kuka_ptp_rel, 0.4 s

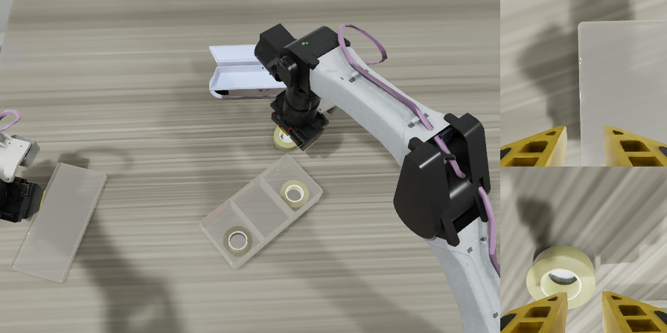R joints 32 144 130 -76 0 85, 407 -50 43, -1 -1 -100, -79 -61 1, 24. L joints 29 93 56 -40 14 44, 297 431 66, 31 -10 -95, -28 -96 0, 25. Camera 39 51 766, 39 -2 -92, -4 -100 0

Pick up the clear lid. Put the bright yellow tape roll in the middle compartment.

R: PTP_REL {A1 0.03, A2 0.25, A3 -2.77, A4 3.01, A5 0.00, A6 0.03}
R: GRIP(23.9)
L: PTP_REL {A1 0.22, A2 2.35, A3 -2.86, A4 5.28, A5 0.05, A6 0.22}
L: GRIP(24.3)
